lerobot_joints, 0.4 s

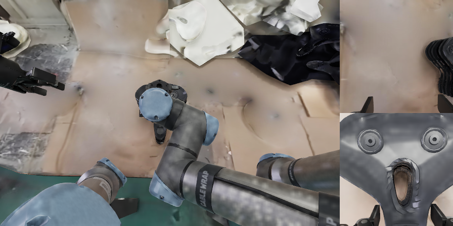R joints -21 -86 -127 -46 72 67, 364 35 142, 35 6 -93, 1 -100 -6, 71. L joints -41 -68 -111 -99 68 48, 372 370 308, 20 -35 -91, 0 -93 36, 86. Camera 72 -33 753, 45 4 -89, 3 -100 -3
{"right_j1.pos": -21.1, "right_j2.pos": -86.4, "right_j3.pos": -126.9, "right_j4.pos": -45.5, "right_j5.pos": 72.2, "right_j6.pos": 66.9, "right_grip.pos": 81, "left_j1.pos": -41.0, "left_j2.pos": -67.7, "left_j3.pos": -111.2, "left_j4.pos": -99.3, "left_j5.pos": 67.5, "left_j6.pos": 48.0, "left_grip.pos": 98}

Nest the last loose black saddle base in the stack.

{"right_j1.pos": -21.1, "right_j2.pos": -86.5, "right_j3.pos": -127.1, "right_j4.pos": -45.4, "right_j5.pos": 72.2, "right_j6.pos": 66.9, "right_grip.pos": 98, "left_j1.pos": -41.0, "left_j2.pos": -67.7, "left_j3.pos": -111.2, "left_j4.pos": -99.3, "left_j5.pos": 67.5, "left_j6.pos": 48.0, "left_grip.pos": 98}
